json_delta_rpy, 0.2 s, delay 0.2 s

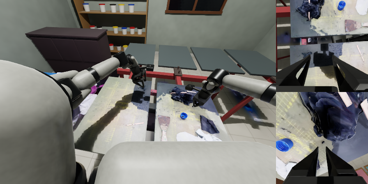R 454 -324 35, 4 4 -100, 64 -77 -1, 21. L 561 18 129, -12 -47 -87, -97 23 1, 64. Base. Camera 65 58 553, 70 0 -72, 0 -100 0

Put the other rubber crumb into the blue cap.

{"right": {"position": {"x": 1.3, "y": -2.5, "z": -9.9}, "rotation": {"roll": -0.3, "pitch": 0.0, "yaw": -0.2}, "grip": 0.25}, "left": {"grip": 0.72}}
